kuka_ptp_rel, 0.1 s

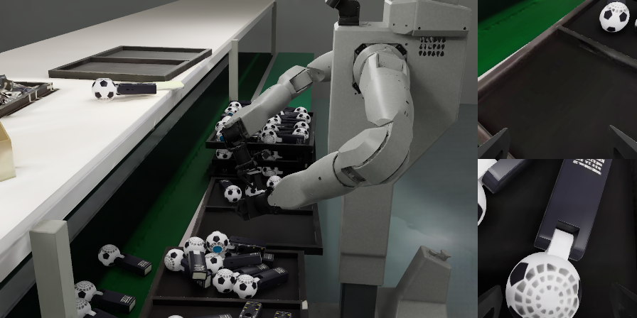R joints -58 -49 89 101 10 42 76, 403 -134 73, -42 15 -90, 0 99 16, 82. L joints 14 82 -63 -124 51 -3 -3, 384 210 130, 56 -65 -50, -76 -65 -1, 74. Camera 195 1792 880, 13 -93 -34, -99 -14 0

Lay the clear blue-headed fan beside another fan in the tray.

R: PTP_REL {A1 -1.59, A2 -0.24, A3 -0.35, A4 1.08, A5 -2.20, A6 -0.66, A7 1.48}
R: GRIP(83.9)
L: GRIP(74.8)
